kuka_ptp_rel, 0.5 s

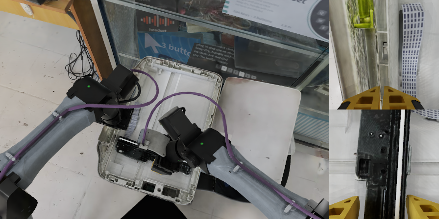R joints 40 88 65 -43 -20 -28, 231 -38 126, 6 51 -86, 96 -27 -9, 44. L joints -36 113 103 -71 -4 -16, 340 78 139, 17 -4 -98, -33 -94 -1, 0. Camera 55 -46 866, 40 -2 -92, -1 -100 1

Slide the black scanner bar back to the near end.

R: PTP_REL {A1 1.11, A2 -0.49, A3 -0.31, A4 -0.33, A5 -0.40, A6 1.08}
R: GRIP(43.3)
L: PTP_REL {A1 0.05, A2 -0.04, A3 -0.22, A4 0.19, A5 0.01, A6 0.05}
